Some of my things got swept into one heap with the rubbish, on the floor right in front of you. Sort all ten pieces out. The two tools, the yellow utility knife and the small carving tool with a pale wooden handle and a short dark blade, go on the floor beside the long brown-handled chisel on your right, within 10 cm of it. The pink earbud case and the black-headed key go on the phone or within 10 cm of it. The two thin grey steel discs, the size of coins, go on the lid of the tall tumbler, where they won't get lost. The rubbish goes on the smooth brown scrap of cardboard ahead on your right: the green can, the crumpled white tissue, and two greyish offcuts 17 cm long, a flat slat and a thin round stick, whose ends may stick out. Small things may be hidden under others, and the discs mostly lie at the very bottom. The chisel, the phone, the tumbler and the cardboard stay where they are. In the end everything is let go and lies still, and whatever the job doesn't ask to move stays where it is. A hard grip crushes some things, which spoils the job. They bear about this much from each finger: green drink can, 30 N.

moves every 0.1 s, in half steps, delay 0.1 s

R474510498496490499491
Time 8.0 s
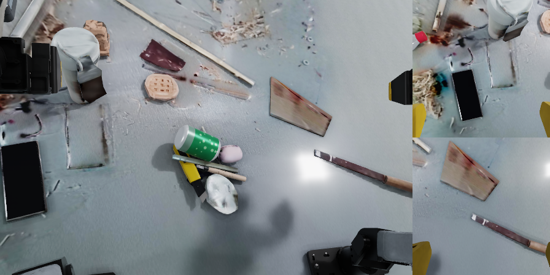C559 R630604346495588547599499511093 L451600324494584553599500511093

R446522497492480499491
R406538491484464498495
R382552490478456497500
R370560488475452492500
R365566485473452488500
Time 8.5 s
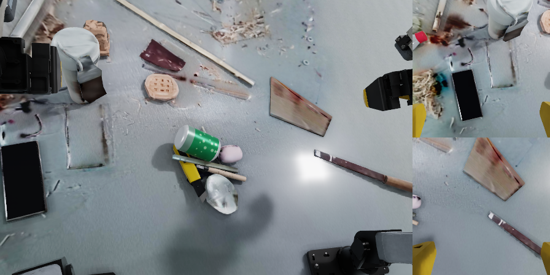C559 R610610345484592536593501537085 L451600324494584553599500511093

R367566486474452484500
R369564486476452483500
R370562490480452481500
R366552491486450482500
R366546493494448483500
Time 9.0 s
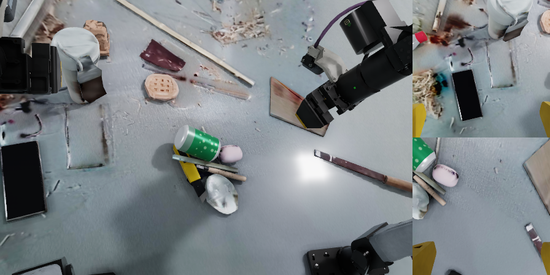C559 R580625342485598512572503569085 L451600324494584553599500511093

R363544495498444486500
R363548495502442486500
R363550497504440488500
R365552495507440491500
R369550498511440495500
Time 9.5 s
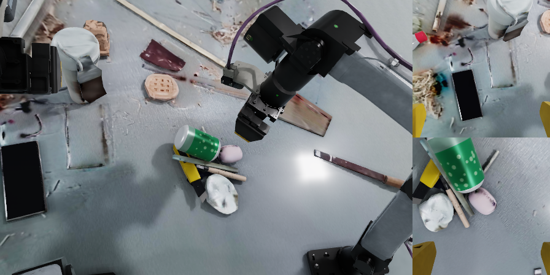C559 R552635340488599506545500589085 L451600324494584553599500511093

R399556498509452493500
R427560500505462491500
R463560503500476488500
R485558506498486486500
R497536506499490490500
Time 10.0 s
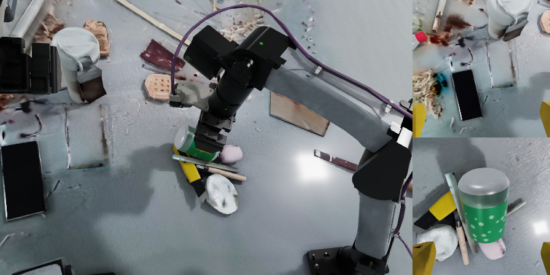C559 R534649340491600503521499598085 L451600324494584553599500511093

R499516504501494492500
R500504500501494496500
R502502500501494496500
R502504500501496496500
R502504498501496494500
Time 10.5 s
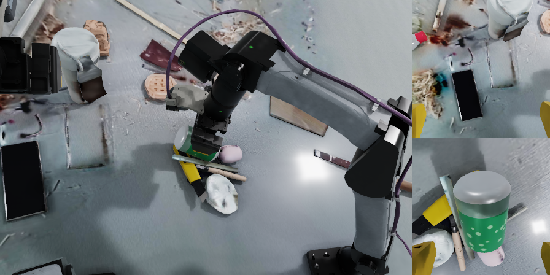C559 R533651341492600504520498598085 L451600324494584553599500511093

R502504498501496494500
R502504498501496494500
R502504498501496496500
R502504498501496496500
R502504498501496494500
R505504497499496494500
R505504497499496494500
R502504498501496496500
R502504498501496496500
R502504498501496496500
R505504497499496494500
R505504497499496494500
R505504497499496494500
R502504498501496494500
R502504498501496496500
R502504498501496496500
R502504498499496494500
R505504497499496494500
R505504497499496494500
R505506497499496494500
R505506497499496494500
R506510497500496500500
R509516495499496506500
R515526492500496516500
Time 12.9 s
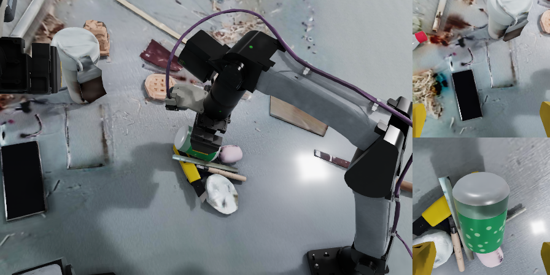C559 R533653341492600504519498598085 L451600324494584553599500511093

R515516492502496531500
R504496501506496543500
R486486510509498550500
R468498514508498542500
R462514509506496531500
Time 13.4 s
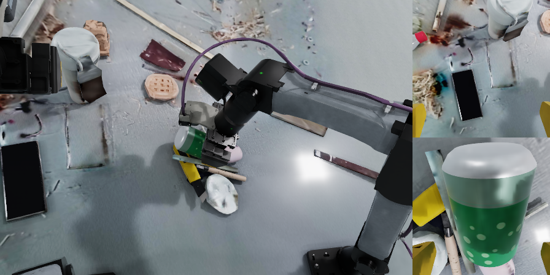C559 R539662339481598504519500598085 L451600324494584553599500511093

R461520507503496523500
R467526502502496516500
R476528499498496512500
R482534496497496508500
R489530492494498503500
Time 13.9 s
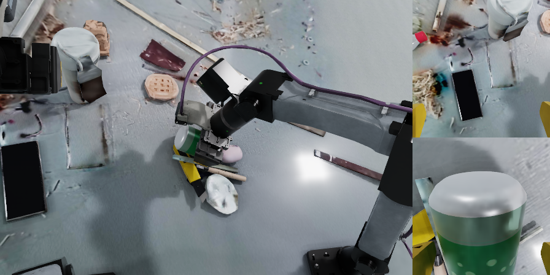C559 R534666342472596508519497598085 L451600324494584553599500511093

R493524489494498503500
R496516487494498503495
R498512488494498503495
R498510488492498501493
R498510488492498501493
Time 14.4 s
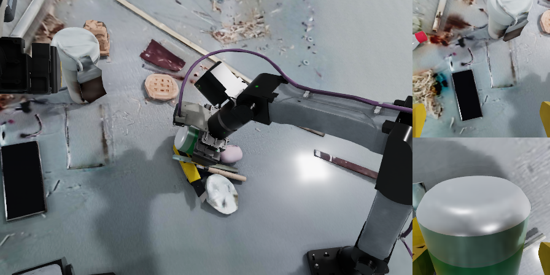C559 R533668342472596509519497598080 L451600324494584553599500511093

R498510486492498501493
R498510486492498501493
R498510486492498501493
R498510488492498501493
R498510486492498501493
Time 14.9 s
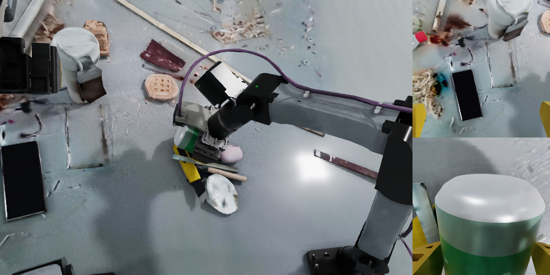C559 R533668342472596508519497598066 L451600324494584553599500511093

R500508488494498501493
R499508490494498501493
R499508490494498501493
R499508490494498501495
R499508490494498501506
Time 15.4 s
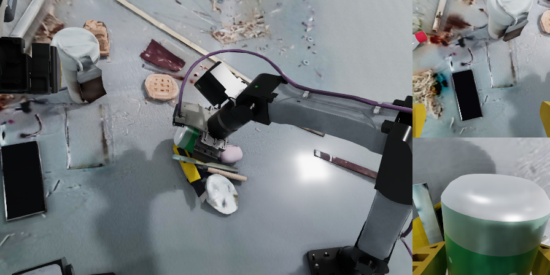C559 R533668342472596508519498598062 L451600324494584553599500511093

R499508490
R501508492
R501488492
R503466494
R505430497502500502500
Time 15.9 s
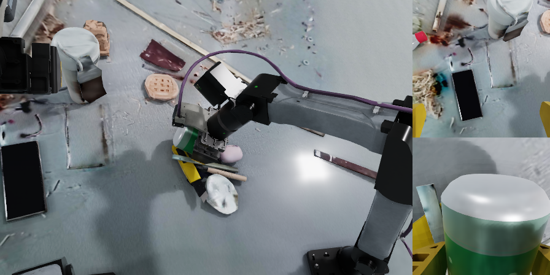C559 R532668341471595506518500598062 L451600324494584553599500511093

R500394498505500507500
R500366500512500516500
R500340500517500523500
R500348500519500525500
R500366502519500525500
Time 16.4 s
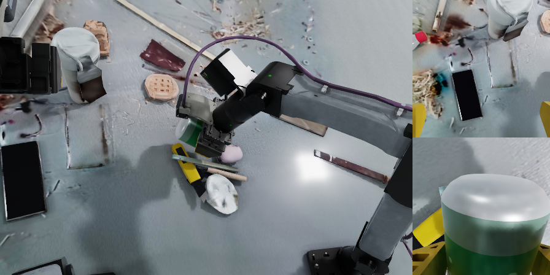C559 R532653341465593509518497598062 L451600324494584553599500511093

R502410500512500518500
R504440499507500511500
R504454499505500507500
R504456499505500507500
R504456499505500507500
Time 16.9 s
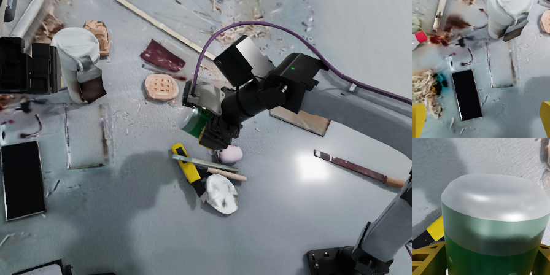C559 R531647341461591511518496598062 L451600324494584553599500511093

R504456501505500507500
R504456499507500507500
R504456499507500507500
R504456501507500507500
R504456501507500507500
R504456501507500507500
R504456501507500507500
R506456501507500507500
R504456501507500507500
R504460501505500505500
R504466501505500505500
R504468501505500505500
R502466502505500505500
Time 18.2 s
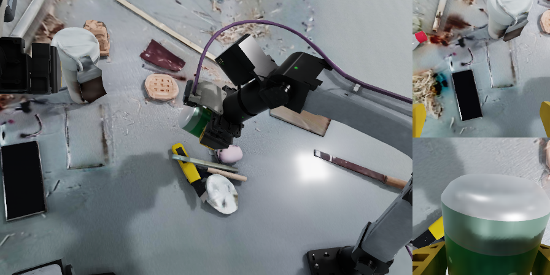C559 R532646340460591512518495598062 L451600324494584553599500511093

R502468500505500505500
R502468502505500505500
R502466502505500505500
R504466503505500505500
R502466502505500505500
R502468502505500505500
R502468500505500505500
R531472512501504496500
R559476522498508488500
R601484540491512479500
R634490553488516470500
R656498558486518470500 L530514504494512499467
R662506553486516470500 L560528506488524498467
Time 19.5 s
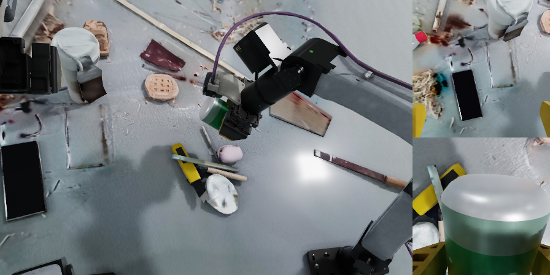C559 R549646349471595509528499596062 L451600324494584553599500511077

R667514547490514472500 L603552512480542499483
R667516545491514475500 L630570512471552502500
R672522544493514475500 L641582514465558505500
R672520542493512475500 L641584516464558509500
R670520544493512475500 L639584513464558513500
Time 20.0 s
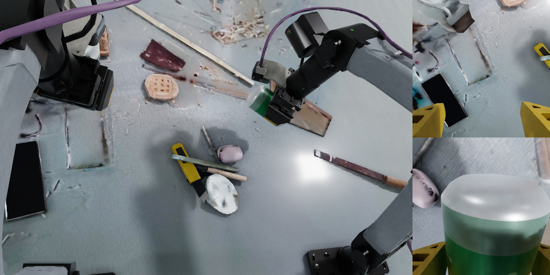C559 R581649362482598507542502591062 L479611328512592538596499472060

R668522543491510475500 L640584511467558518500
R668530543487510476500 L639580513471560520500
R667532547485510476500 L641570520479562519500
R650536541487510478500 L640562523487564518500
R633540533487508478500 L640562522490568517500
